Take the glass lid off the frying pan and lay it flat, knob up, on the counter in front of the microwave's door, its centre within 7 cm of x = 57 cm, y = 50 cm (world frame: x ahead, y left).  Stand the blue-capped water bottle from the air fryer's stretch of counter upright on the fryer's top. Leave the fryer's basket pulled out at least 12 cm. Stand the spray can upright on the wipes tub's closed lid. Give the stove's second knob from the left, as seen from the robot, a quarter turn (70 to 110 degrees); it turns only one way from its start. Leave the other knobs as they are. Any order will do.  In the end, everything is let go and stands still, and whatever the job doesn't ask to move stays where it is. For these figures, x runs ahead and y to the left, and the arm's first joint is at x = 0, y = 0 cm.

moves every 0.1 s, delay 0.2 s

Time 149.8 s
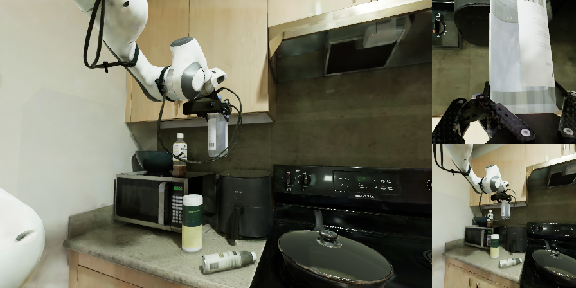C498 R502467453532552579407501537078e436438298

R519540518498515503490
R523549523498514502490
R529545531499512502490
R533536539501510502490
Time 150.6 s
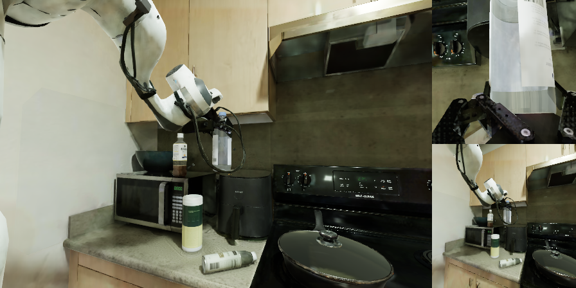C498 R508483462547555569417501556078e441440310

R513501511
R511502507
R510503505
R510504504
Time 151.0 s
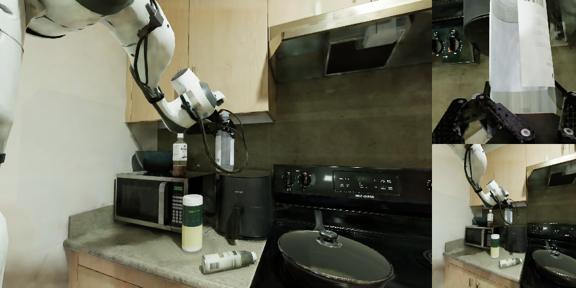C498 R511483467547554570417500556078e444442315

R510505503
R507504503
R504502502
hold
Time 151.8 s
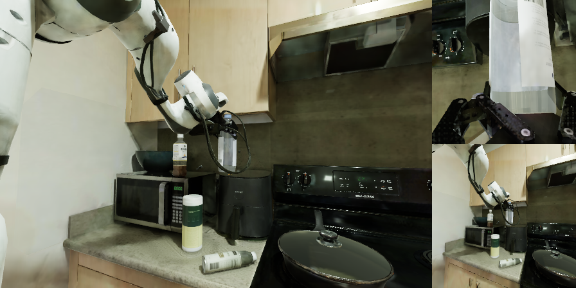C498 R514484468548554569418500558078e446443317

R499500498
R499500498
R499500498
R499500498
R499500498
R499500498
R499500498
R499500498
R499500498
R499500498
R499500498
R505501506
R511501514
R520501529
R529501543
R536502555
R539504563
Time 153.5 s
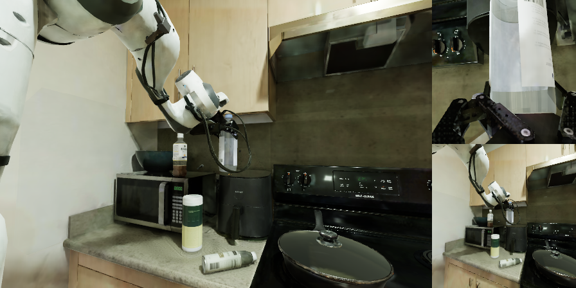C498 R515484469549555568419500559078e447444319

R538504564
R535504564
R529503557
R524502550
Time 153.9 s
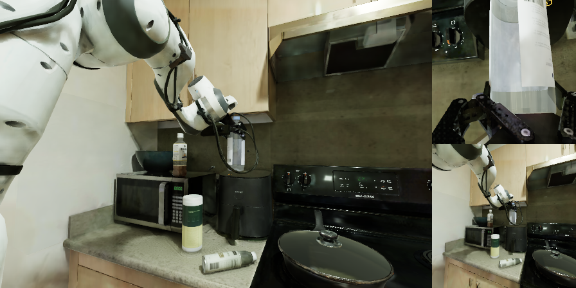C498 R526484481550555567420500559078e455450330

R519502542
R515502535
R512504530
R509507527
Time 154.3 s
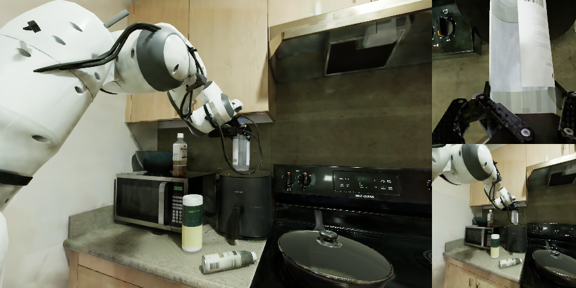C498 R532484491550555567420500559078e461459339

R506512522
R503515518
R502518514
R501517512
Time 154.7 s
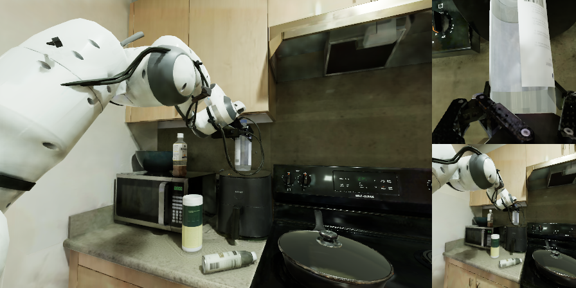C498 R535485495550555567420500559078e463464344

R500512511
R500508511
R500505510502498499490
R500504510502498499490
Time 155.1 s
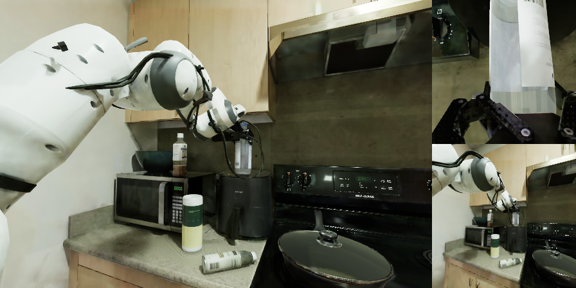C498 R535489496549556567420500559078e464465345

R501504510502498499490
R501505510
R501505509
R501503507
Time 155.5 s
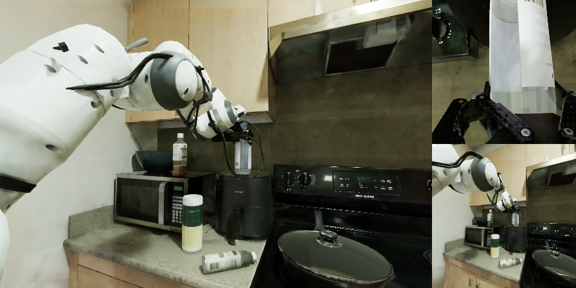C498 R535489497549555567419500559078e464465345

R501503504
R500503502
R500503501
R500503500
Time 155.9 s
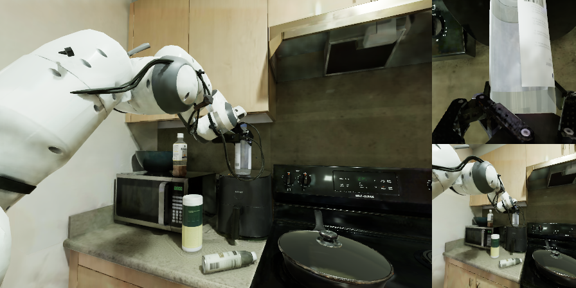C498 R535490499549554569419499558078e464467346

R500503499
R500503499
R500503499
R500503499
R500503499
R500503499
R500503499
R500502499
R500502499
R500502499499500500514
R500502499499500500511
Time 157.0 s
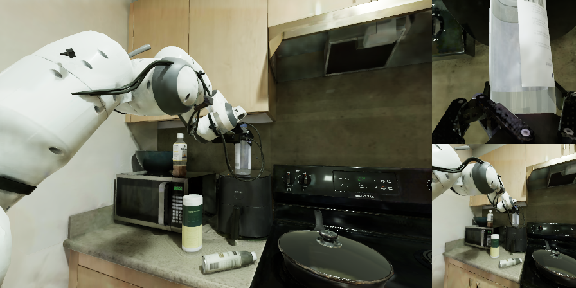C498 R535490499548554569418499558078e464467347

R500502499499500500511
R500502499499500500510
R499498499
R499492498
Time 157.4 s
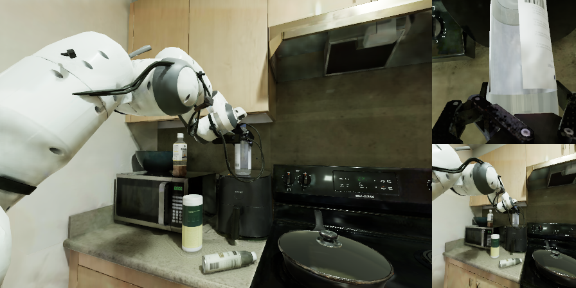C498 R535491499548555568418500558087e464467347

R499489498
R499489498
R499491498
R499495498
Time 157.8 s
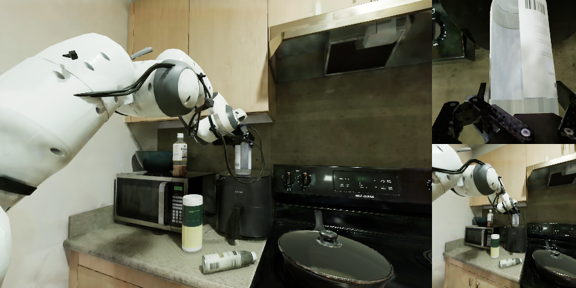C498 R536492499548555568418500558089e465468347

R499498499
hold
R495498493
R491493488
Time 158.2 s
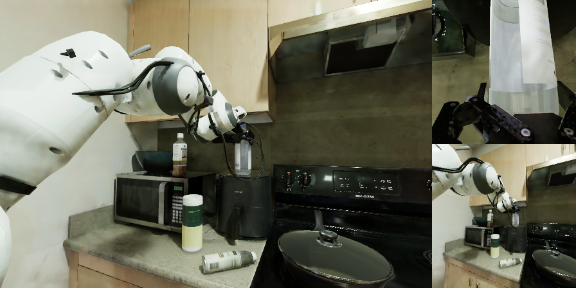C498 R535490499548554569418500558089e464467346

R482484475
R475476464
R472474459
R472475456
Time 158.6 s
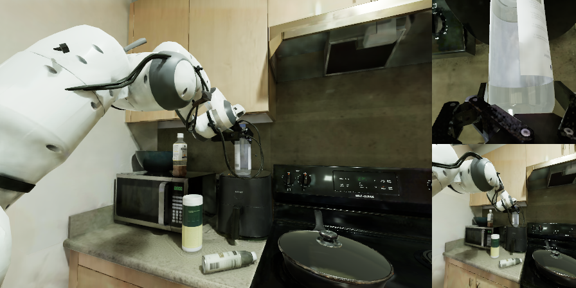C498 R533487497548554569418501557089e463464344

R480483458
R487491462501500501500
R502502466500498499500
R514510471501495498500
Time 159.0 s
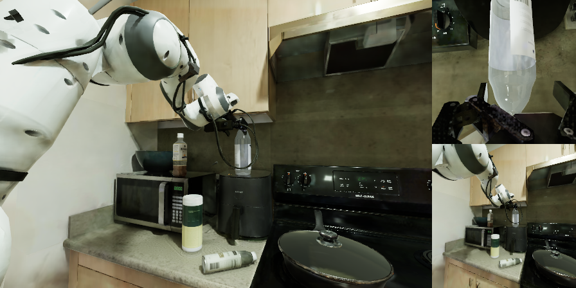C498 R526477487549554568418502557089e457454335

R533521474500491495492
R546528476500488493492
R560535479500485491488
R569539483500484490495
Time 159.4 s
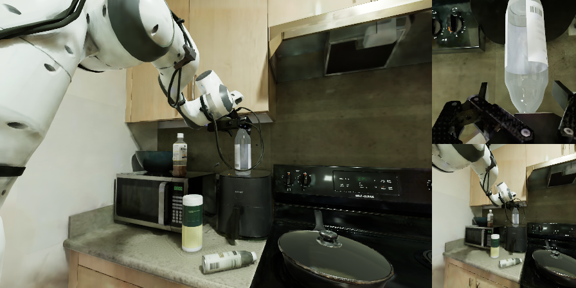C498 R531480479547554570415504553084e457451329

R577543488500483489490
R582545492501482488495
R584545496503482486488
R588544499506482485492
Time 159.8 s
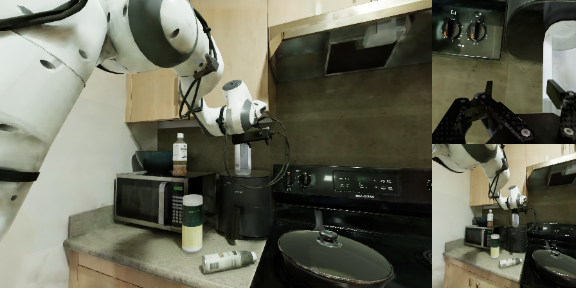C498 R551493471540554574409516538073e469455326

R585546501509484481488
R582549502511485478494
R566547503513489476491
R553544504515492476495
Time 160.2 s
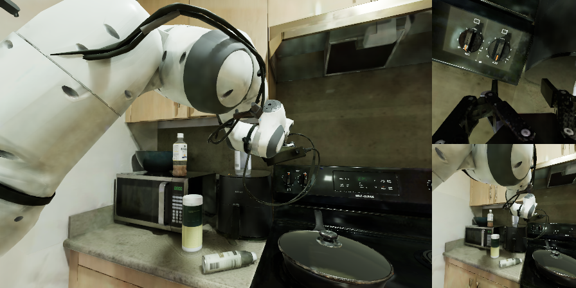C498 R572511467533551580407531519059e490470323

R537531504514496479495
R526520503513499483500
R520505501510501489500
R517495499508502494500
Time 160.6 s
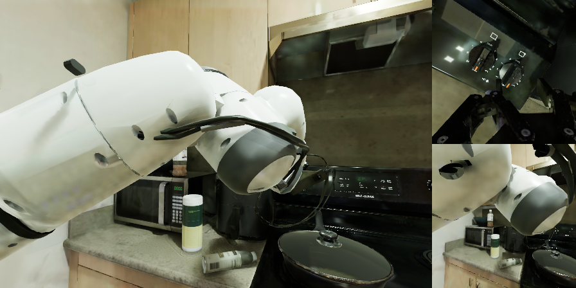C498 R583527468533537587414550511052e504490322

R516489497506502496500
R515488495505503497500
R514490494504503498500
R514493494504503499500
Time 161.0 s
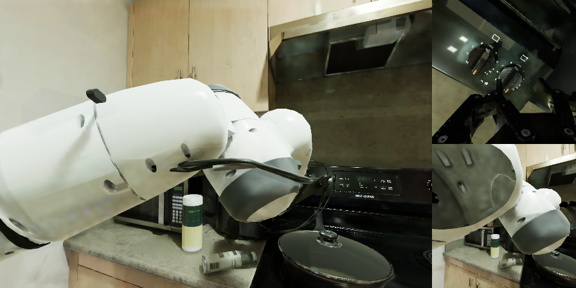C498 R584529470533531589417554513051e506497322

R511496495503502499500
R508499496
R504500498
hold
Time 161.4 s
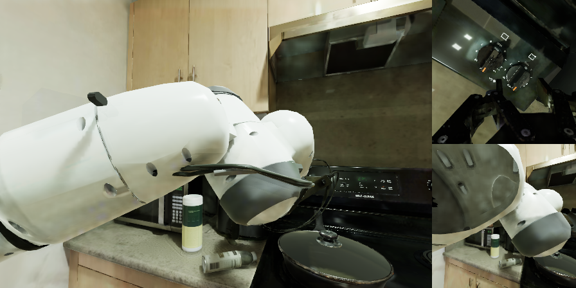C498 R587527468536528589418556515051e506498322

R499499501
R498498501
R499499501
hold
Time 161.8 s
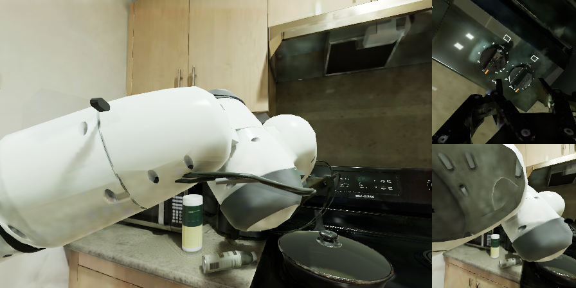C498 R588527468536527589418555516051e507500322

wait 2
R500506507
R501512513
R503519521
R505525527
R508523527
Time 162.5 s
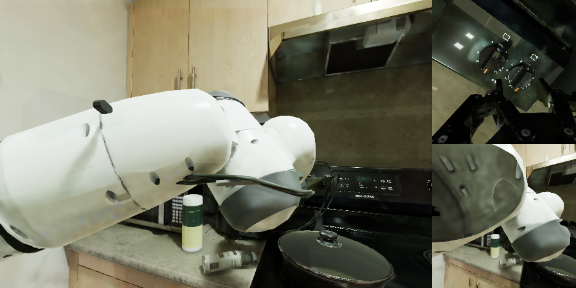C498 R588527470536526590418555517051e506501323

R510520525
R511514520
R511509517
R511507514
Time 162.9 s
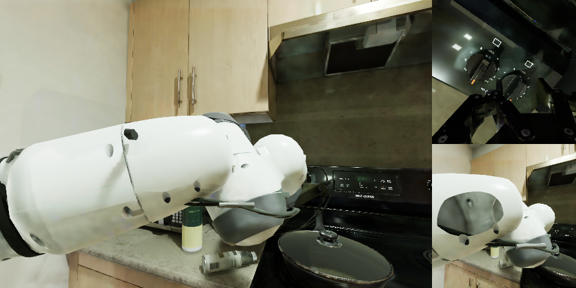C498 R588533477535527590417554517051e504508330

R511507514
R510507514
R509508514
R508509513
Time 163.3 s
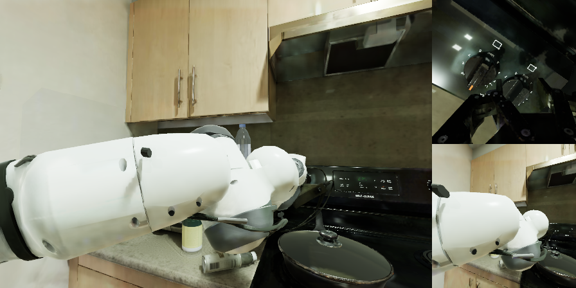C498 R590534481536527589418554517051e502513336

R508509512
R508509509
R508509506
R509510502
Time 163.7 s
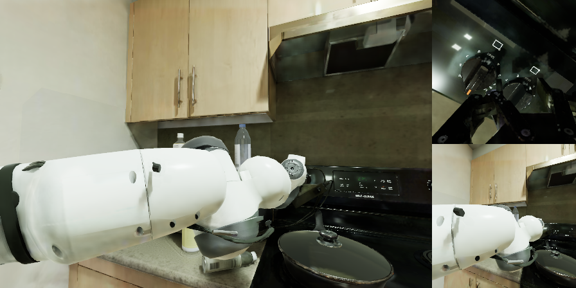C498 R591535484536527590418555516051e498518342

R510511499
R510511496
R509511496e494506507
R508510496
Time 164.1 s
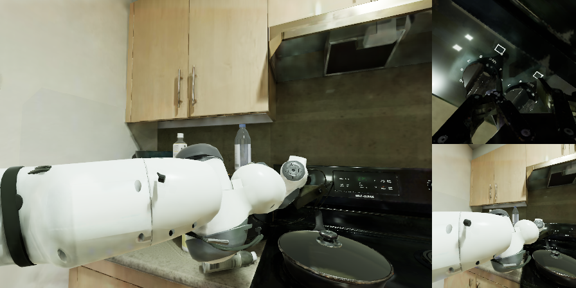C498 R594536485536527589418555517051e495522346

R508509495
R509507494
R510507493
R510505493
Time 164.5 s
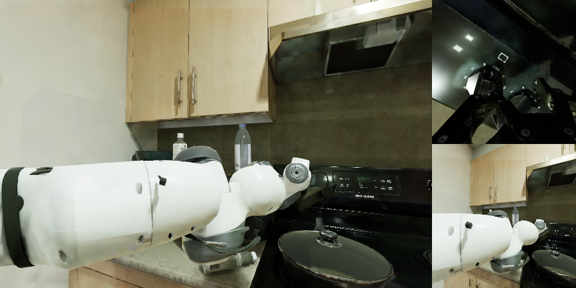C498 R596538483536527589418555517051e494523347

R510503493
R509500494
R509498494
R508495494
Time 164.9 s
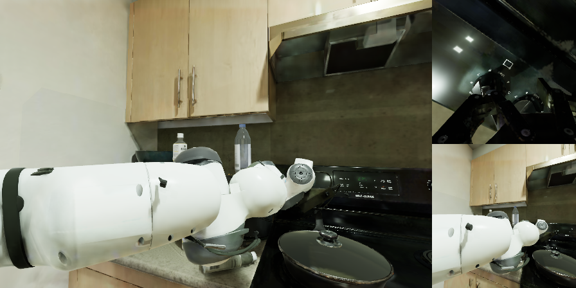C498 R598539482537527589418555517051e494523347

R507493495e500495500
R504495497
R502495499
R500496500
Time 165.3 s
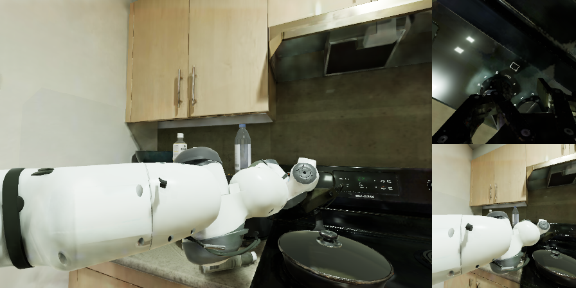C498 R601538480537527589418554518051e494523347

R500496501
R499497501
R499497501e500496500
R499497501
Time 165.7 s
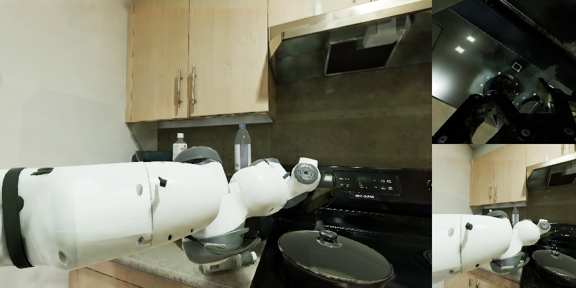C498 R601538479537526589418554518051e494523347

R498497501
R498498501
R498499501
R498500502
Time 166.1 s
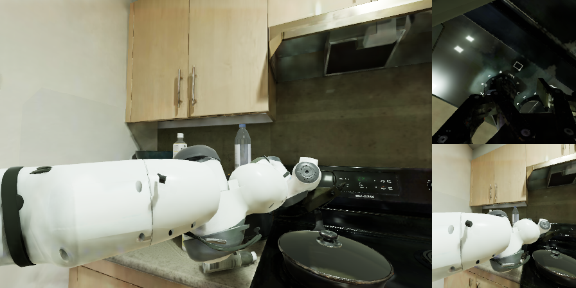C498 R601537479536527589418555517051e494522347

R498501502
R498501501
hold
hold
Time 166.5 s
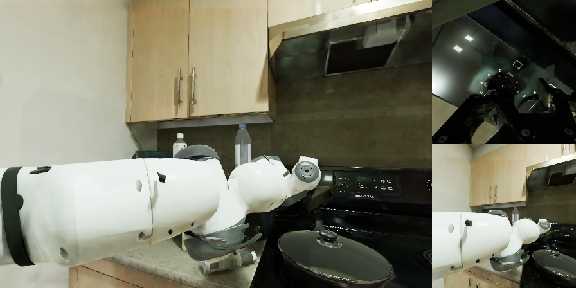C498 R601537480536527589418555516051e494522347

hold
R500500498
R499500496
R498500491
R497500487
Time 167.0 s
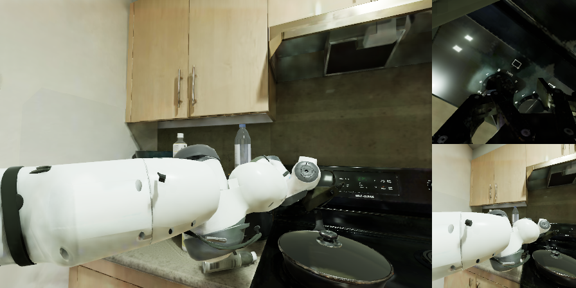C498 R600537480536527589418555516051e494522346

R493499479
R489500474
R486501463496500503500
R483502454492499504500
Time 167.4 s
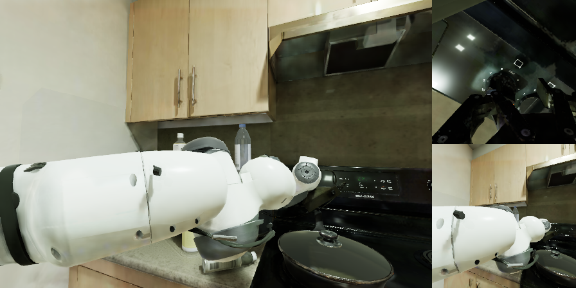C498 R601536477537526589419556517051e500517339

R486503442483499508500
R488504433475499511500
R491505426466500515507
R492503422461501517507
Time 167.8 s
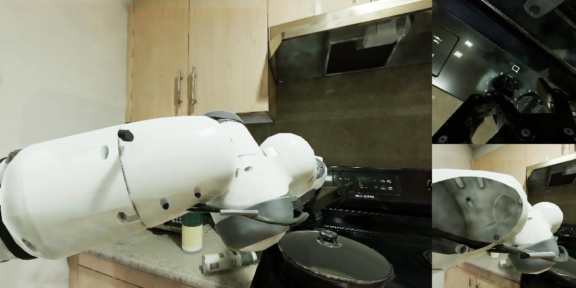C498 R600537464536534587417554513051e506505325

R485499415458502518509
R476496412457503518500
R465495411458503517506
R457496411460503516500
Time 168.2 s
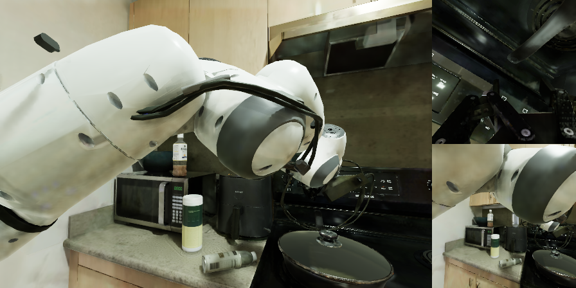C498 R601541440526569567409541494060e502483316

R452497415462503515506
R451498417463502514500e467464501
R455497429468501511505e472472504
R459496442473501509500
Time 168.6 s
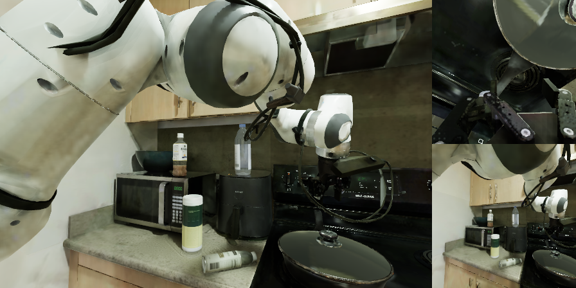C498 R591541411511594532403517484066e493468313

R466496463480500506500
R473497477485499503500
R482497493490498500500
R488497503494498499500
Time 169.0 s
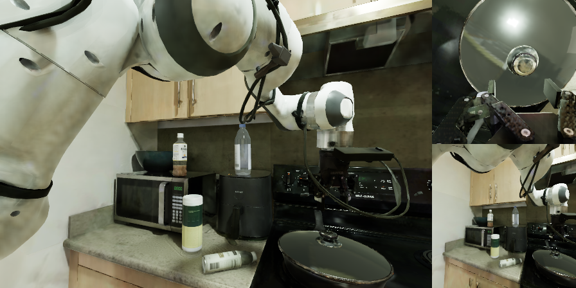C498 R582541390499600507401500485069e487462312

R491497509496498498500
R493496511497498498500
R494496512498498497500
R494496513498497497500
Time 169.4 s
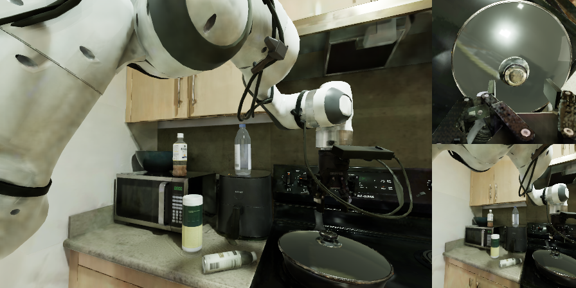C498 R579541386497600502401498485069e486460312

R494496512498498498500
R496497509
R499498504
hold
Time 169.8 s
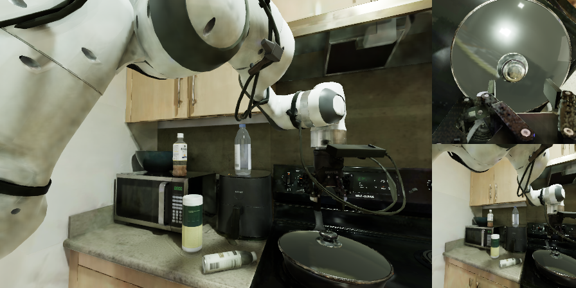C498 R578540389499600500401499483069e485460313

R502500498
R502500499
R502500499
hold
hold
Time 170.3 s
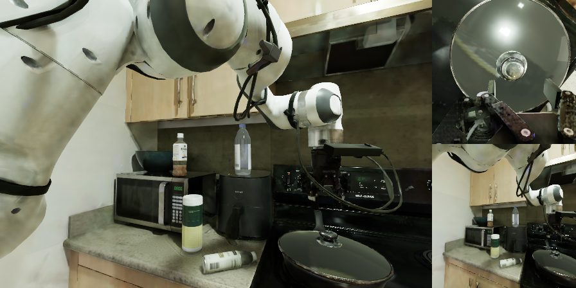C498 R577540389500600499401500483069e485460314

hold
R500500502
R500501502
R500501502
R500501502
R500501502
R500501502
R500501502
R500501502
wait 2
